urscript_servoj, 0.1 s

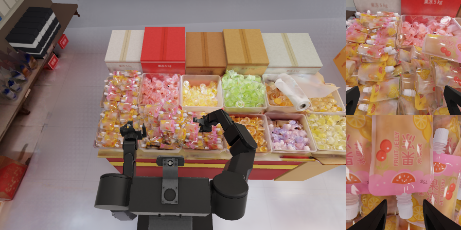R joints -50 24 57 -44 -13 65 21, 503 -172 152, 3 41 -91, 100 -6 1, 42. L joints -3 -4 2 113 5 1 -42, 437 235 321, 93 2 -37, 3 -100 1, 99. Camera -115 -26 1404, 50 3 -87, 2 -100 -2
servoj([-0.8744, 0.4125, 0.9984, -0.7695, -0.2229, 1.1379, 0.3743]) # right
rq_move(148) # right
servoj([-0.0484, -0.0702, 0.0424, 1.9781, 0.0789, 0.0235, -0.7413]) # left
rq_move(2) # left

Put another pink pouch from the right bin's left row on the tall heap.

servoj([-0.8730, 0.4108, 1.0011, -0.7645, -0.2246, 1.1429, 0.3737]) # right
rq_move(155) # right
